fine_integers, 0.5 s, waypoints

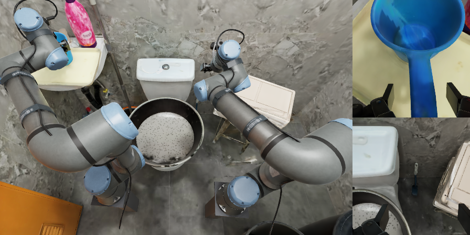R 577 -180 904, 49 4 -87, 8 -100 0, 88. L 504 573 1014, 40 29 -87, 60 -80 1, 69. Camera -179 -32 1666, 51 3 -86, 7 -100 1
57716,-17972,90436,-30114,-1192,-7993,8760,50391,57309,101350,-27468,-9084,-7351,6910

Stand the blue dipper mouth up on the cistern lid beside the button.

57714,-17988,90411,-30091,-1336,-8038,8759,50403,57176,100787,-27464,-9102,-7345,6960
